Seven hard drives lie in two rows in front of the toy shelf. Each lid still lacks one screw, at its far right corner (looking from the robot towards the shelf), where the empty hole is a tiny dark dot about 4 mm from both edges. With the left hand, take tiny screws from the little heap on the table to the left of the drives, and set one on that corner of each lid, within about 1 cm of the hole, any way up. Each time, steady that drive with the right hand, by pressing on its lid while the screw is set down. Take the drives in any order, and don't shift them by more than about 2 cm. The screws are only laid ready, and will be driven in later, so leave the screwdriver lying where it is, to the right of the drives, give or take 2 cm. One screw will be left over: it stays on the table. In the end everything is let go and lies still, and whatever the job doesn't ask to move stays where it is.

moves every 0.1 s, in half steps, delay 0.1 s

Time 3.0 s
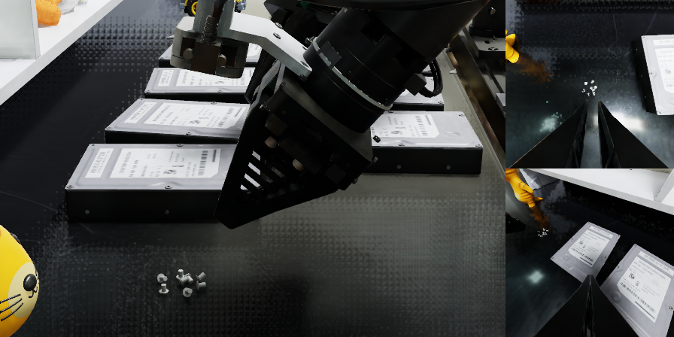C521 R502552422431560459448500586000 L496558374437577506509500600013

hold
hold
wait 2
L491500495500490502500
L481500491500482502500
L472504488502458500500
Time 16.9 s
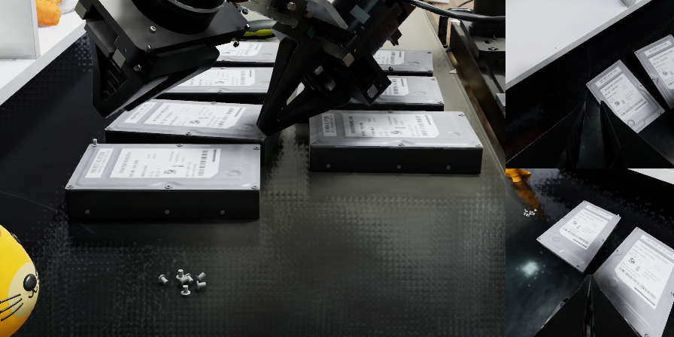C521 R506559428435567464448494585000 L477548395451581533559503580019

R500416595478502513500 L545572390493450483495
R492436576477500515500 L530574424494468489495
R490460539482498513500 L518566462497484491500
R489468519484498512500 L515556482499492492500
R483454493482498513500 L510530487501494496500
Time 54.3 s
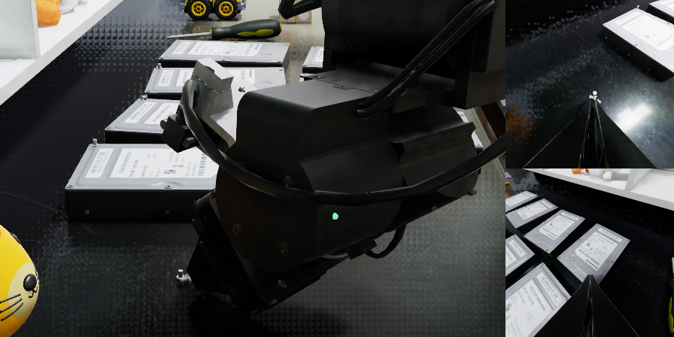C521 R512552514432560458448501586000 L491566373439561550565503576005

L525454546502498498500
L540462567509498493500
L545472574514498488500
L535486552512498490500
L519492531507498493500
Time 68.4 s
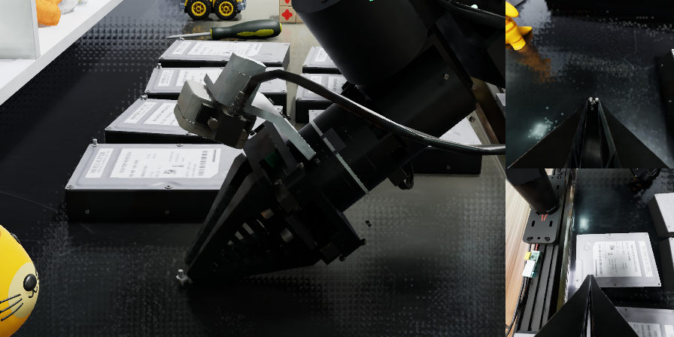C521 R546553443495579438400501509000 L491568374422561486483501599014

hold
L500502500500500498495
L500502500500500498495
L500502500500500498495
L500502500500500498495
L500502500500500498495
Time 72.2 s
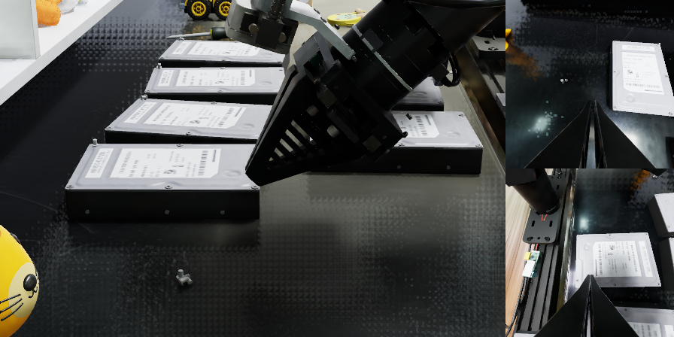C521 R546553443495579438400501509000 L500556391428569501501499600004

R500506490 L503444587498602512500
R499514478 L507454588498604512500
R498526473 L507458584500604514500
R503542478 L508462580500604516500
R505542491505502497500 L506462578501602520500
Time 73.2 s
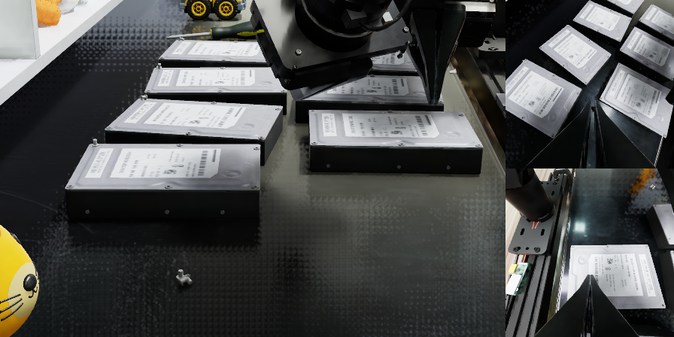C521 R543556436493576435400498509000 L510551422481572566593492535004

R517544519509500491500 L511500575507588521500
R517540521511500492500 L509508570507580517500
R517538521511500492500 L507512558506562513500
R517536521509500491500 L503510545506548511500
R517536521509500491500 L498502526507528509500
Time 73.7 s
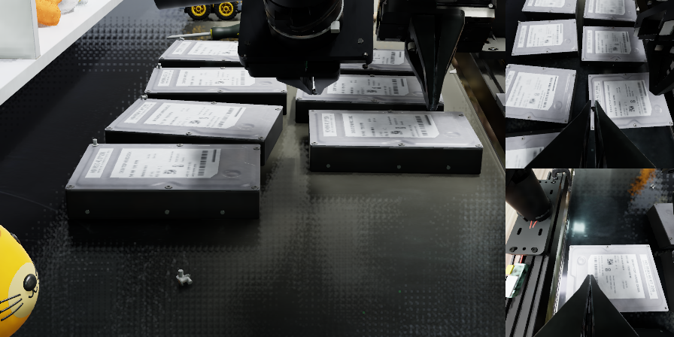C521 R543557436492575435400498509000 L515554436514572568598497483004

R517536521509500491500 L494496515507514507500
R514530516509500493500 L491492509505506505500
R509516507 L491492507506504503500
R507510505 L489492506506504503500
R507510505 L489490506506504503500
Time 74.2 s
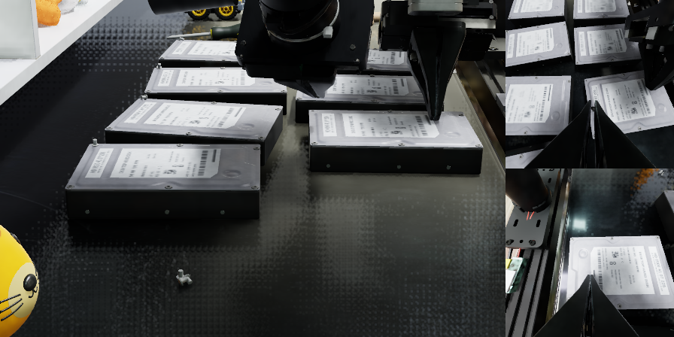C521 R544560438494578437400500509000 L516555438518572567597500475004

R507510505 L491492507506502501500
R507510505 L497492506
R507510505 L499494506
R507510505 L499496504
R507510505
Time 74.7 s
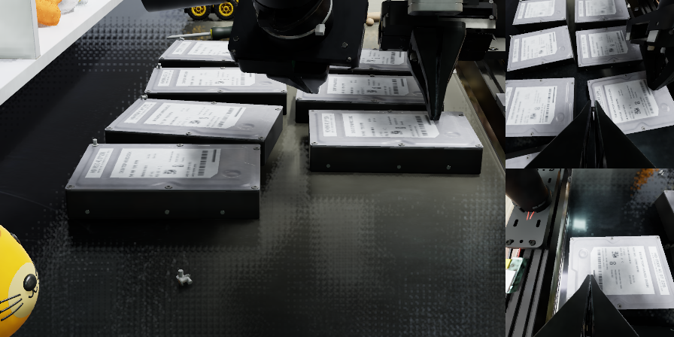C521 R544560438494578437400500509000 L514554439518571568596501474004

R507510505
R507510505
R507510505
R507510505 L503506517500500502500
R507510505 L507510535501500506500
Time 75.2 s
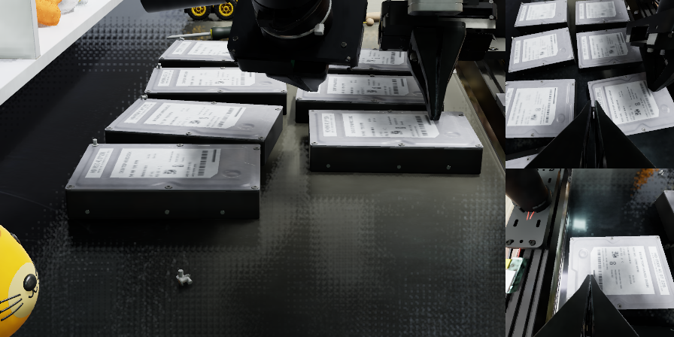C521 R544560438494578437400500509000 L514554439518570569596502473004

R507510505 L514518553
R507510505 L528524555500494498500
R507510505 L526526538498492490500
R507510505 L524526518497490483500
R507510505 L516526504496490485500
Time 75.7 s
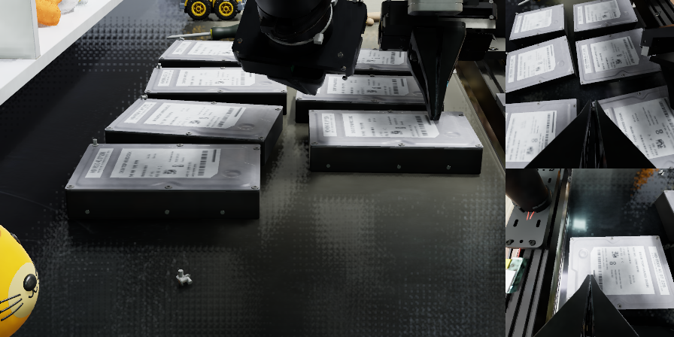C521 R544560438494578437400500509000 L515558449516570569595508470004

R507510505 L516530498496494485500
R507510505 L517524497496496487500
R507510505 L515516496497496491500
R507510505 L512510498497496493500
R507510505 L512510498499498496500
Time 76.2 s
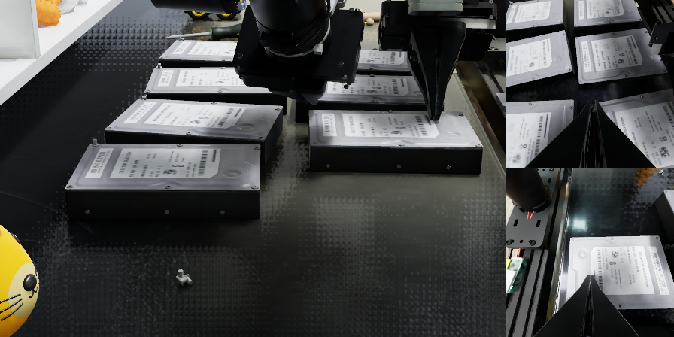C521 R544560438494578437400500509000 L515560450518570569596503473004

R507510505 L512510498
R507510505 L513510496
R507510505 L512508498
R507510505 L506504499
R507510505
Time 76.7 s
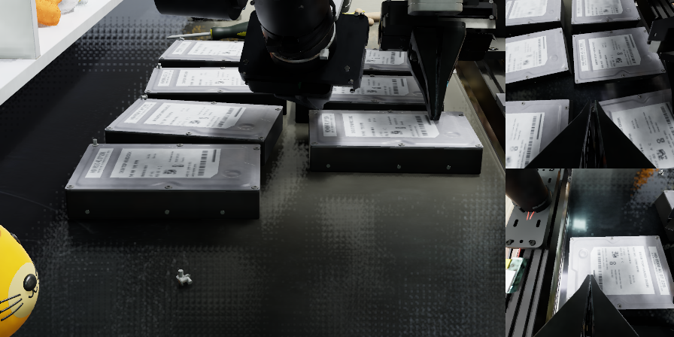C521 R544560438494578437400500509000 L517561450518570569596501473004

R507510505
R507510505
R507510505 L500500498500500500520
R507510505 L500500500500500500520
R507510505 L500500500500500500511
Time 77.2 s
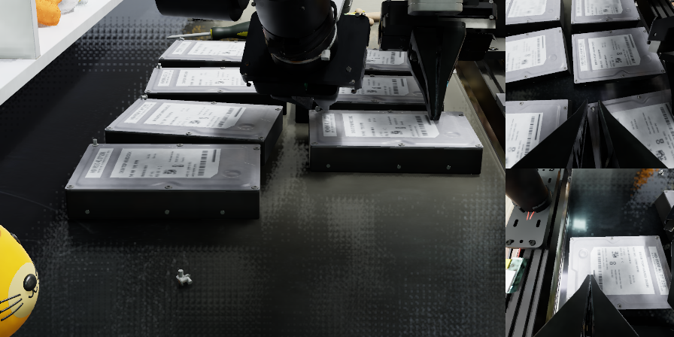C521 R544560438494578437400500509000 L517561450518570569596500474018

R507510505
R507510505 L496488501501500506500
R507510505 L492478501502500510500
R507510505 L485466504504500515500
R507510505 L481458505505500519500
R506496501498500500500 L476442484504500515500
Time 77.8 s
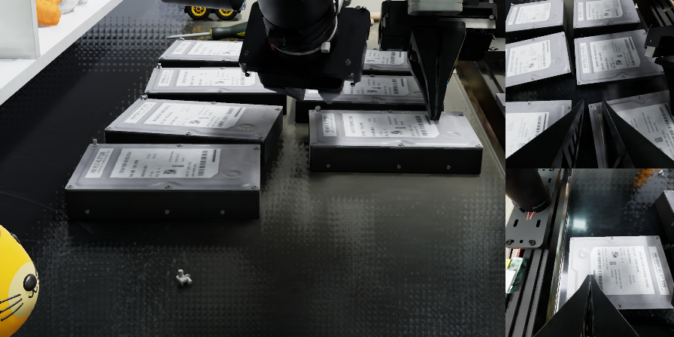C521 R544560438494578437400500509000 L516559450516570569596505474023

R504482499494500501500 L473424464502500510500
R506462513498500500500 L448426417498488514500
R510440530503500496500 L427436384493480521500
R491420543496504499500 L421458356479464521495
R469408542485506506500 L423476344467454519495
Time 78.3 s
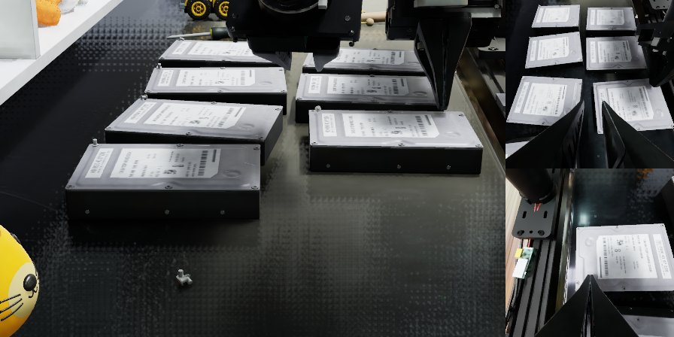C521 R547558444497581442401503510000 L511549436509571569599502486022

R462422579478514509500 L429486341458444512495
R474446619478518509500 L436492340453438501495
R498488629481516505500 L438500339453432491495
R516512610483510505500 L435506332453426487500
R526526569487502504500 L439534333458428481500
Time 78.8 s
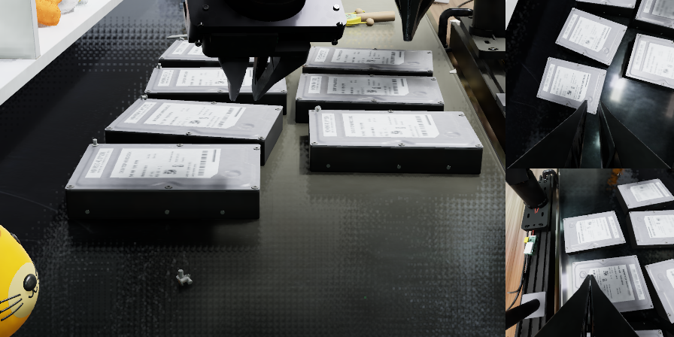C521 R541548465484575435403501526000 L497548405483585549597505525014

R528528539491498503500 L444558336463432476500
R518516513493496503500 L463572375473452480500
R508504503495496503500 L476570409482470487500
R500494500495498503500 L488552446487486494500
R498494500 L495542467493492495500
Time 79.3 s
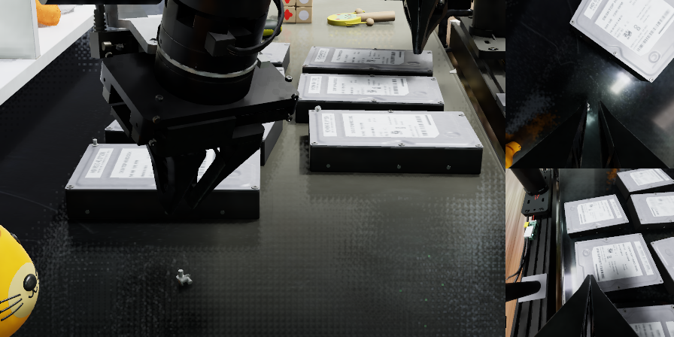C521 R546553472483573434404502527000 L488560381479594528584503554014

R498494500 L503528480495496495500
R498496500 L508520485497496493500
L508512485497496495500
L506510485495496495500
L506510485495496495500
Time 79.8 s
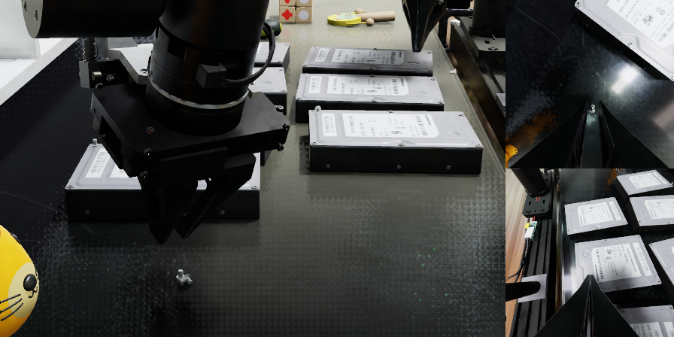C521 R545552472483572433404501526000 L487563380478594526584504555014

L508510487497496495500
L506508489
L505506493
L503502496
hold
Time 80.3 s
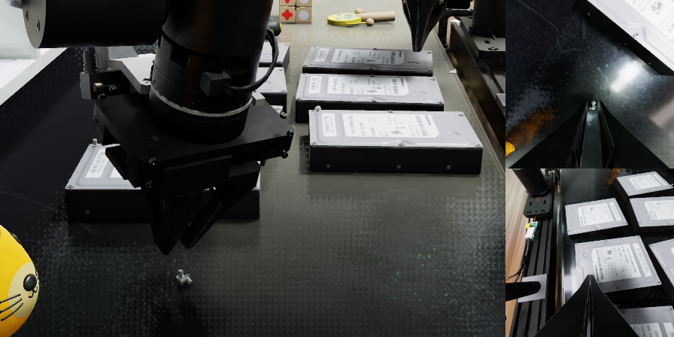C521 R545552472483571432403501526000 L488565378480595525583503556014

hold
hold
L498506502
L496512501
L495518503500502498500
L497514504
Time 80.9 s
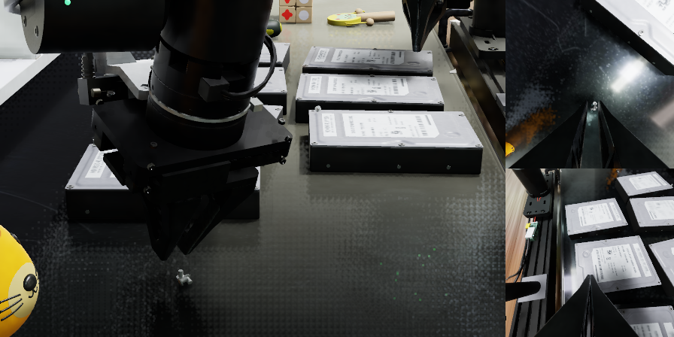C521 R545552472483571432403501526000 L487566378480595524583503556014

L499514504501502496500
L499512504503502496500
L499512504
L497506504
L495500503
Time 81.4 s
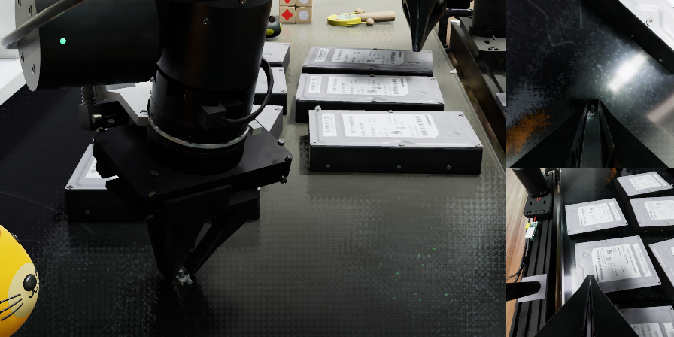C521 R545552472483571432403501526000 L488569378483595525583500556014

L495500503
L495498503
L497498504
L497500504
L498500502
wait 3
L497498504
L497496506
L497498506
L497498506
L497498506
L497498506
L497498506
L497498504
hold
hold
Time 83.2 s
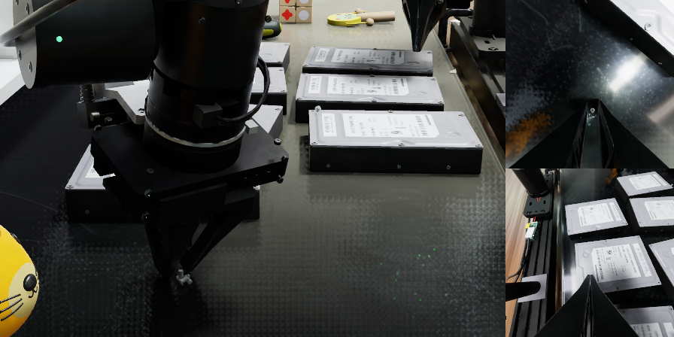C521 R545552472483571432403501526000 L488569379482595526583500556014

hold
L498498500500500500495
L498498500500500500495
L498498498500500500495
L498498498500500500495
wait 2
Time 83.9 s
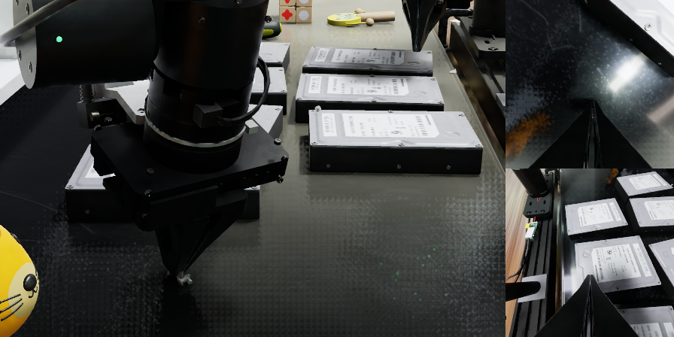C521 R545552472483571432403501526000 L488569379482595526583500556001

hold
L496498497
L492484497497500506500
L489470494494500511500
L487458494492500515500
L485446492491500517500
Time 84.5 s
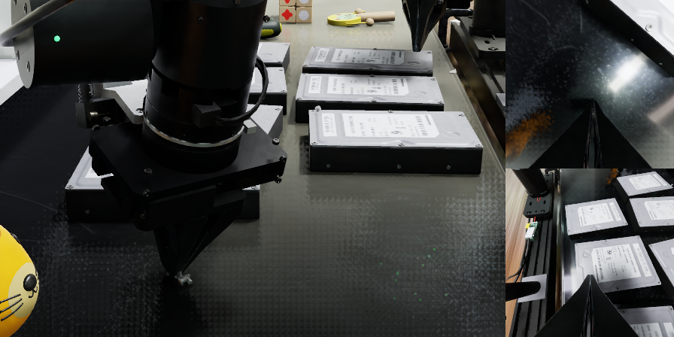C521 R545552472483571432403501526000 L487569378482595525583501556001

L501450506505500519500
L521458519519500519500
L539466534539500522500
L556472543551502524500
L552474546547504523500
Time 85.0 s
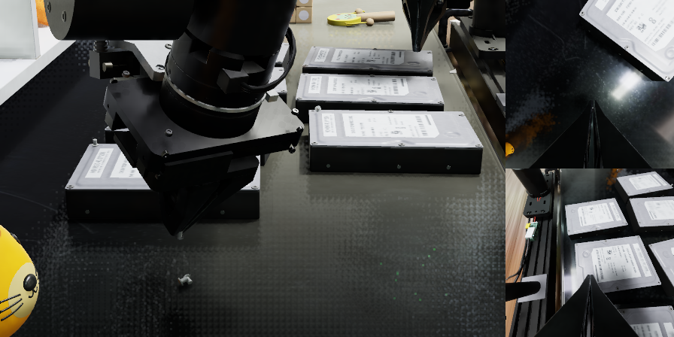C521 R545552472483571432403501526000 L489562380471590534581504558001

L541472549541506524500
L523474536525506520500
L514480524514506514500
L510486514506504511500
L511490510503502507500
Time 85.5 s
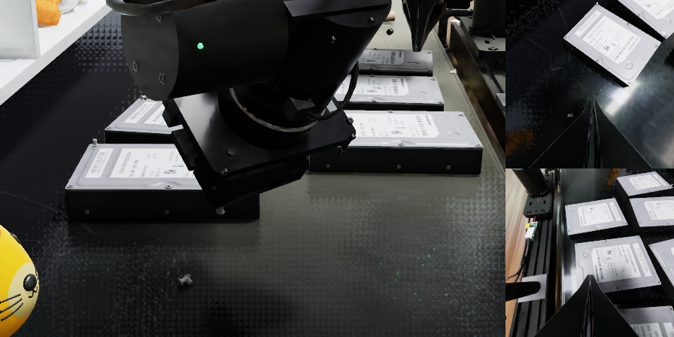C521 R545552472483571432403501526000 L494559386465578552582499557001

L513492508
L513494506
L510494503
L506498501
hold
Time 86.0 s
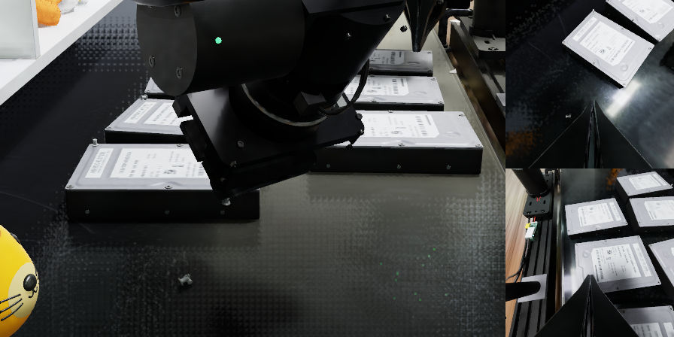C521 R545552472482571432403501526000 L495558387463577553582501557001

hold
hold
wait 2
L503482517500506500500
L507464535500510500500
R499510494 L512452577497524504500
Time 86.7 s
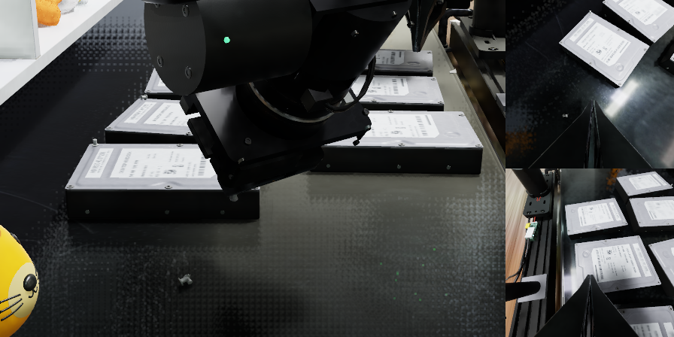C521 R545552472482571432403501526000 L496557388464576554583499556001

R496518489 L515450614497534504500
R498530490 L525466641498544502500
R503542492503500494500 L529482650500546498500
R509538495503498494500 L535496655501548494500
R512530498503498494500 L535502655501548492500
